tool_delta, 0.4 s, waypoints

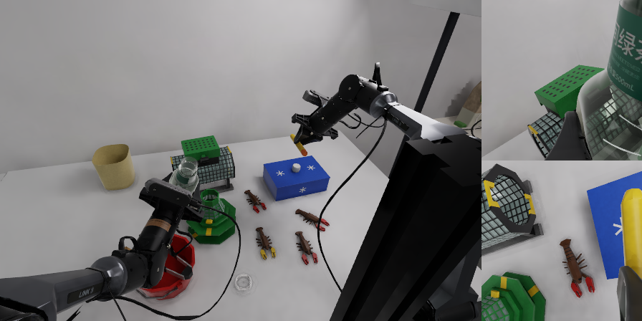R 174 425 663, -42 84 35, 90 43 6, 14. L -134 421 468, 16 2 99, 91 38 -15, 60. Camera 650, 0 60 80, 100 0 0

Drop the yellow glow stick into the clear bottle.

R449376411537485554493 L501502499499500500460
